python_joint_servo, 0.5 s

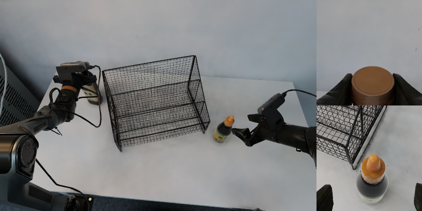R joints -21 70 -40 53 53 -93, 285 -251 191, 52 48 -71, 68 -73 0, 75. L joints 6 94 -42 4 -39 -6, 462 337 226, 98 9 -19, 9 -100 0, 33. Camera -36 1 789, 53 5 -85, 8 -100 0
right.servo_j([-0.368, 1.221, -0.693, 0.922, 0.924, -1.630])
right.gripper.move(0.075)
left.servo_j([0.102, 1.639, -0.727, 0.065, -0.676, -0.109])
left.gripper.move(0.033)

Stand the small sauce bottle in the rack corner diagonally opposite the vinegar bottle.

left.servo_j([0.098, 1.579, -0.989, 0.089, -0.370, -0.130])
left.gripper.move(0.000)
